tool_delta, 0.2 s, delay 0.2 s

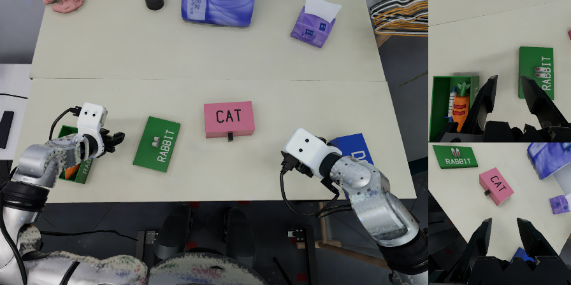R 188 493 135, -32 77 54, 55 -31 77, 43. L -246 596 190, 18 84 52, 97 -7 -22, 40. Camera 691, 3 96 27, 100 -3 0

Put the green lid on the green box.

R500500500500500500501 L498555520504506505499
